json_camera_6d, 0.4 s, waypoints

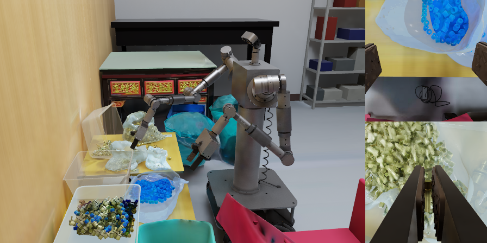R -300 152 1943, -48 85 22, -5 -27 96, 5. L 42 192 1489, -58 79 20, -14 -33 93, 78. Camera 902, 0 -94 -34
{"right": {"position": [-0.300, 0.152, 1.943], "rotation": [-0.878, -0.447, -0.172, -0.050, -0.271, 0.961], "gripper": 0.005}, "left": {"position": [0.042, 0.192, 1.489], "rotation": [-0.807, -0.510, -0.299, -0.136, -0.331, 0.934], "gripper": 0.078}}

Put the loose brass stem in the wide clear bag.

{"right": {"position": [-0.311, 0.187, 1.930], "rotation": [-0.844, -0.460, -0.275, -0.153, -0.287, 0.946], "gripper": 0.000}, "left": {"position": [0.042, 0.192, 1.489], "rotation": [-0.806, -0.511, -0.300, -0.137, -0.332, 0.933], "gripper": 0.078}}
